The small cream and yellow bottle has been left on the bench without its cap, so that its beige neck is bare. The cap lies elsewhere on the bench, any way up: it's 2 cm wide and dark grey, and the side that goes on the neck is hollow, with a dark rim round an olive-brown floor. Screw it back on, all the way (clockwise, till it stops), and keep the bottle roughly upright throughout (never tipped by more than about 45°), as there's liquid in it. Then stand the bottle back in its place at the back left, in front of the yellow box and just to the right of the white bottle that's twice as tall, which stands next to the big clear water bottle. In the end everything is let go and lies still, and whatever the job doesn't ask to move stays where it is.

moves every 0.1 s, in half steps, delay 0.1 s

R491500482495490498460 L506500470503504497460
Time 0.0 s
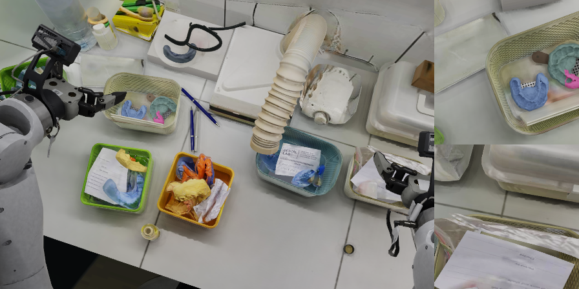C575 R590682295508558581600500490115e573676174 L448679333541558571587498451115e433673214

R483502464490482497460 L510502441508508493460
R486500456489480493460 L510506428508508493460
R494500472494488496460 L504508454503502497465
R492502473494488496460 L504506454503504497478e490490442
R484504463490482495472 L510502439508508493490e485482423
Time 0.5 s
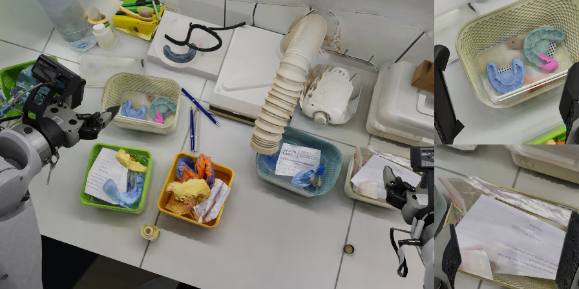C575 R586682288499563577600497504049e577675170 L451679321547551572584497447056e433672202

R484504455489480493487 L509510426506508493500
R494500472494488496500e536484476 L504510452
R492504471492488496500e542482476 L504508454503504497500e483476440
R486508462489480493500 L510504441509506495500e478464421
R484510457489478493500 L512516423507508495500
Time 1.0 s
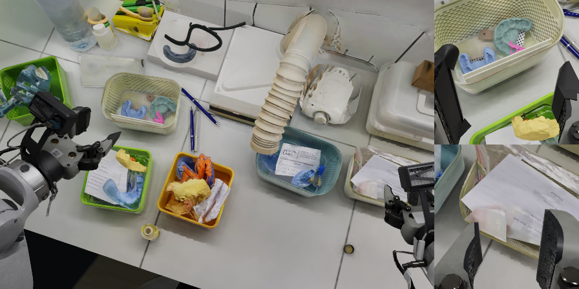C575 R582683279489570571598495520036e584671164 L454680307554544572581496441055e431666186

R494504472494488496500 L507512450503506497500
R492508473492488495500e545472477 L504512454502504495500e477462449
R484512463490482495500e558464472 L508508442506506493500e474450435
R485516454488478491500 L512522423505510496500
R493510470492486495500 L508512452503506497500
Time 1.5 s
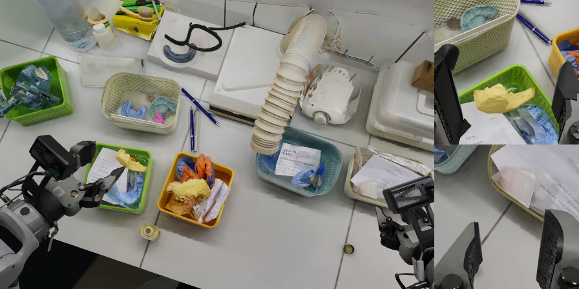C575 R578686270481575563593494535036e593665159 L457682292561536570576497435055e428656170

R493512475492486496500e541468485 L505514456502504495500e481458460
R488518466492482495500e550458480 L508514442506506493500e474444452
R487526458486478492500 L511530424504508494500
R490516472492486496500 L508520452501506497500
R494520479492488496500 L505524456501504496500e466458478
